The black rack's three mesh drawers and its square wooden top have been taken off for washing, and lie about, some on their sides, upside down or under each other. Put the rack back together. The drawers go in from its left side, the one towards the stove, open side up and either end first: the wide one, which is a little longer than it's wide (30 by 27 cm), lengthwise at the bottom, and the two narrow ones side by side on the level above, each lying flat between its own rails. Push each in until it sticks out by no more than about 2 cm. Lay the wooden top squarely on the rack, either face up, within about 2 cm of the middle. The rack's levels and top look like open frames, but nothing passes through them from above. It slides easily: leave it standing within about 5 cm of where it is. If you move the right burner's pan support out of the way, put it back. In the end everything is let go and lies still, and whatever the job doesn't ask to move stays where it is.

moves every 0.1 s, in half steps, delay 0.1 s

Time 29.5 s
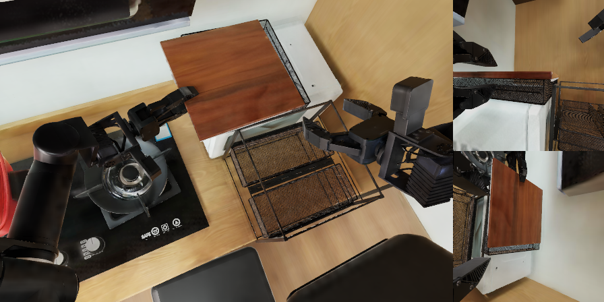C567 R565626330463558572588499547103e654624257 L504657351580498560502600500034e446627242

hold
hold
hold
hold
L502502501499500502466
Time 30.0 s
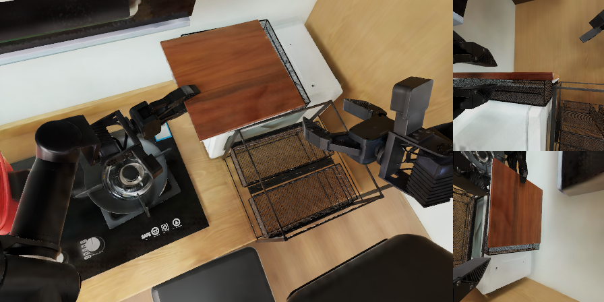C567 R565626330463558572588499547103e654624257 L504657352580498560502600500034e446627243

L502502501499500502466
L502498501501500498477
L500500500500500500490
L502482496500500500490
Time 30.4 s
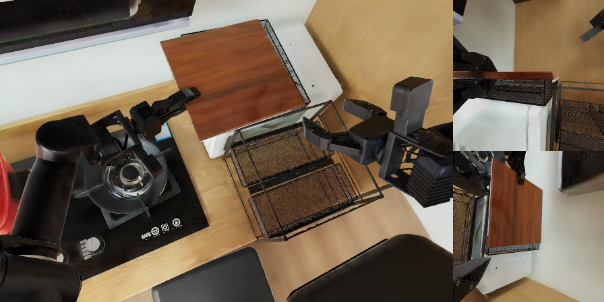C567 R565626330463558572588499547103e654624257 L504657352580499560501600500011e446627243

L500464494500500500490
L497452486
L494442484
L495452491505500493490
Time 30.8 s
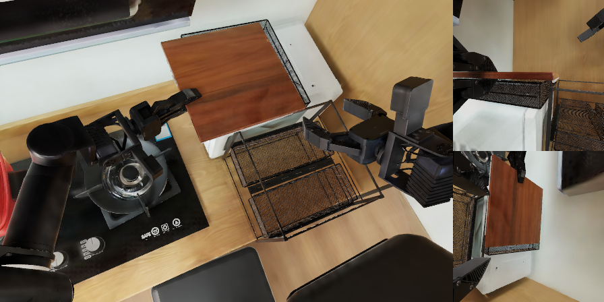C567 R565626330463558572588499547103e654624257 L504654349581503559498600498011e444628239

L496466500505500493490
L498474504504500495490
L498474506504498495490
L498474506504498495490
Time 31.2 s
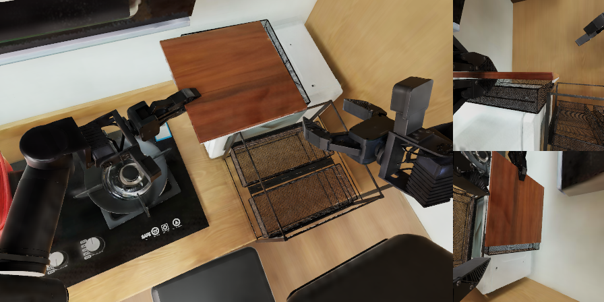C567 R565626330463558572588499547103e654624257 L504652348581502559498600498011e442628237

L498474504504500495490
L498478504
L498486504
L498492504
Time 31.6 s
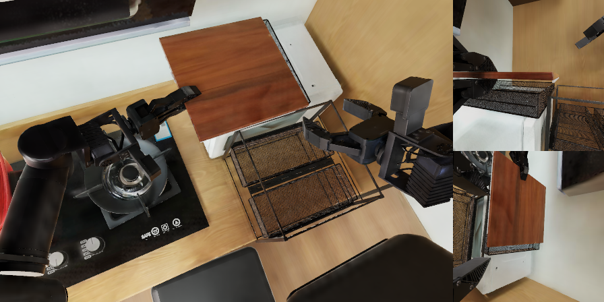C567 R565626330463558572588499547103e654624257 L504649348581500559500600499011e442628237

L499496502
hold
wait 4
L511496483501502498490
L523492466503502497490
